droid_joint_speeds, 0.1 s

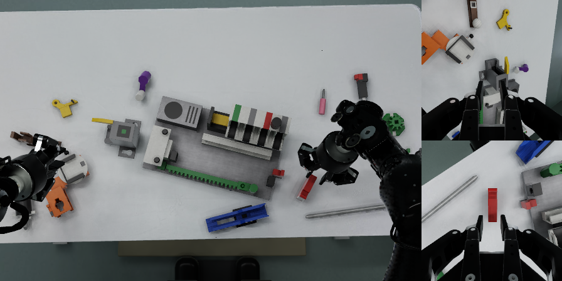R joints 98 -11 -65 60 37 44 -35, 344 -216 84, -22 12 -97, 50 86 0, 30. L joints -123 67 62 -104 -31 2 24, 374 339 202, 43 -19 -88, 86 -19 46, 27. Camera 186 27 1243, 21 0 -98, -1 -100 0

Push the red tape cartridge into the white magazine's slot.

[0.53, -0.04, -0.06, 1.05, -0.32, -0.82, 0.48, 0.59, 0.00, 0.00, 0.00, 0.00, 0.00, 0.00, 0.00, 0.68]
